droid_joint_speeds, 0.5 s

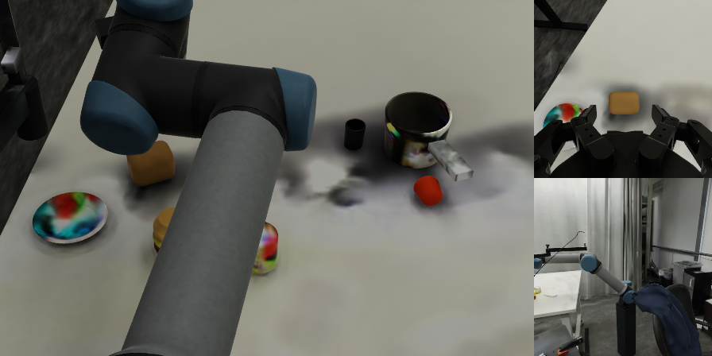R joints -119 -45 42 -106 -78 -32, 845 -255 895, 37 3 -93, 8 -100 0, 82. Camera 15 -147 1561, 71 -23 -67, -31 -95 0

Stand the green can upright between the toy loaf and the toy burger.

[-0.34, -0.43, 0.69, -0.12, 0.15, -0.54, 0.03]
